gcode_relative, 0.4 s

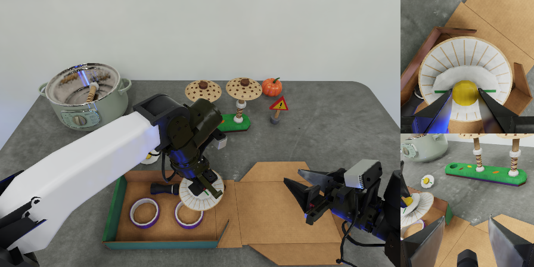R 307 -232 188, 72 59 -38, 55 -81 -22, 45. L 328 -30 125, 6 -19 -98, -79 -60 7, 26. Camera 73 -34 605, 65 0 -76, 0 -100 0

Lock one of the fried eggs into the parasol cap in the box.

T1 G91 G1 X-7.2 Y-8.5 Z-1.6 A-7.0 B-2.8 C0.7 S46.1
T2 G91 G1 X-14.9 Y16.1 Z-10.6 A7.2 B1.4 C2.4 S0.0
